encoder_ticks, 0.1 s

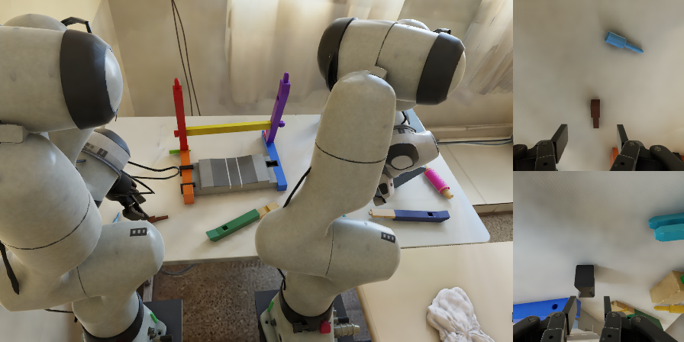R joints -14 20 -28 -139 53 114 18, 356 -344 53, 14 69 -71, -98 21 1, 33. L joints 12 -8 -10 -167 -59 151 -47, 319 183 70, 9 -37 -93, 97 24 0, 58. Camera -317 -1 922, 66 -13 -74, -12 -99 7
1886,2280,1731,464,2652,3350,2251,33,2183,1956,1936,143,1381,3772,1511,58

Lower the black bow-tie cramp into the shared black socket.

1883,2312,1750,471,2697,3361,2223,32,2183,1956,1936,143,1381,3772,1511,58
